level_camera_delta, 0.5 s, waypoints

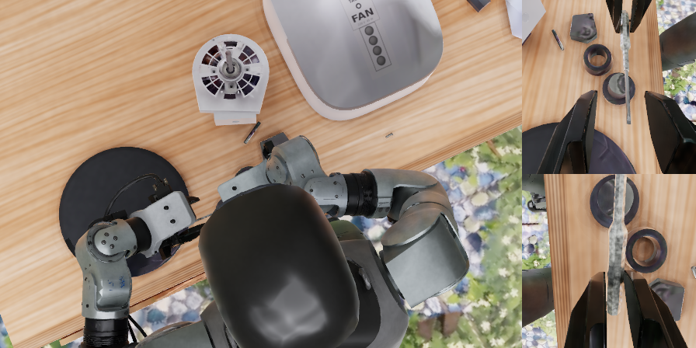R 5 1010 129, -24 96 -12, -42 1 91, 11. L -93 970 89, 70 64 32, 42 -1 -91, 34. Camera 1088, 0 99 15, 100 0 0

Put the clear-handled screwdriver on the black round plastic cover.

R500500501500500500489 L531528504500500499483
